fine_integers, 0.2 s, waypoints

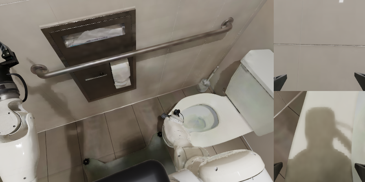R 349 -384 -433, 34 -29 -90, -74 -66 -7, 84. L 646 334 277, 93 11 35, 9 -99 6, 84. Camera 85 -29 691, 45 -16 -88, -33 -94 0
34879,-38413,-43254,26794,-12254,6616,8420,64554,33435,27679,-17615,-1573,-25446,8420

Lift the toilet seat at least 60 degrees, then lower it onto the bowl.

35007,-38655,-43259,26753,-12197,6611,8420,64554,33434,27679,-17615,-1573,-25446,8420
